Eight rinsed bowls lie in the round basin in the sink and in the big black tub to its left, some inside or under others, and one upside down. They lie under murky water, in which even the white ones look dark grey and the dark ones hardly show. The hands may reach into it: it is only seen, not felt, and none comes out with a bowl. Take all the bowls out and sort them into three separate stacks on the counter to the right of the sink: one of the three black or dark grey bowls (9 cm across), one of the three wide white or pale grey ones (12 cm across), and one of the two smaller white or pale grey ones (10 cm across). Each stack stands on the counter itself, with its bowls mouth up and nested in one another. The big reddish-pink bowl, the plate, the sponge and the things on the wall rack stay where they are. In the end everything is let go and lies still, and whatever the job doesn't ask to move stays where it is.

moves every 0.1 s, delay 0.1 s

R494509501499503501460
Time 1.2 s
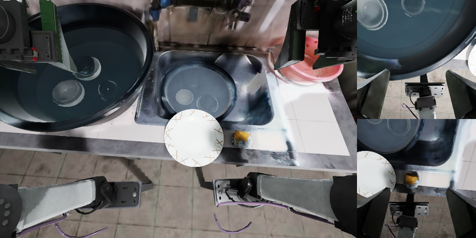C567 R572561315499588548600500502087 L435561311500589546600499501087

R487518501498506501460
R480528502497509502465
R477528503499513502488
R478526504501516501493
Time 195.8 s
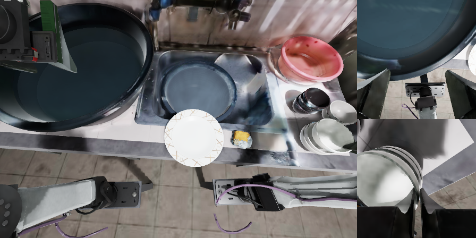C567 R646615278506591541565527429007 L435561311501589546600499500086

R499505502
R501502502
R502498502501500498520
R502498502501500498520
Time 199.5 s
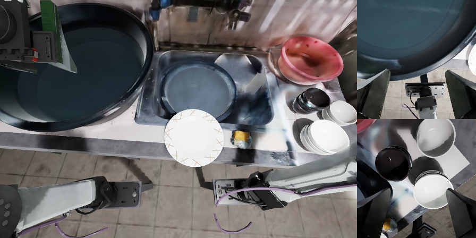C567 R645582310533590529564502423087 L435561311501589546600499500086

R502498497
R502498497
R503498498
R503498498
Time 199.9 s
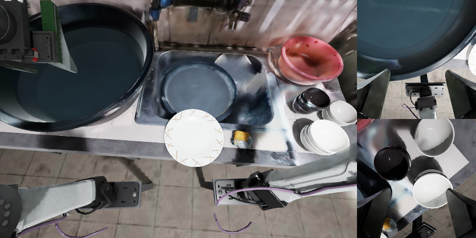C567 R645582310533590528563501422087 L435561311501589546600499500086

R503498498
R502498499
R502498499
R502498499
R503498498
R503498498
R502498499
R502498499
R502498499
R502499499
hold
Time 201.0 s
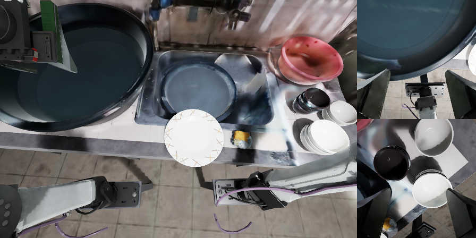C567 R645582309533590528563501422087 L435561311501589546600499500086

hold
hold
R502499499
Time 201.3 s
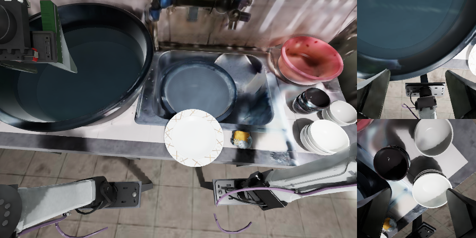C567 R645582309533590528563501422087 L435561311501589546600499500086

done
